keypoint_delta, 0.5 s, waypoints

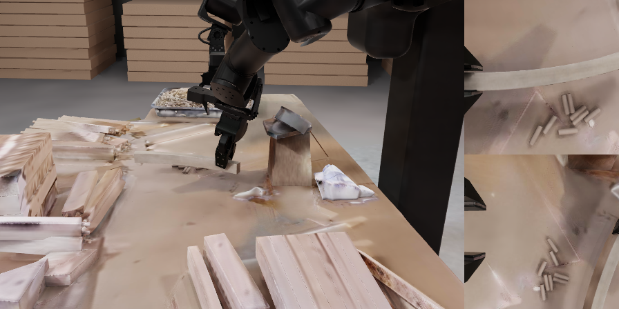R -43 446 1420, 1 98 -19, -100 -1 -7, 45. L -20 511 1199, -21 97 9, 40 1 92, 19. Camera 580, 0 38 93, 100 0 0

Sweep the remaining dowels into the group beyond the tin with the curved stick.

R500501500506500501497500500 L494501493500500492508501531
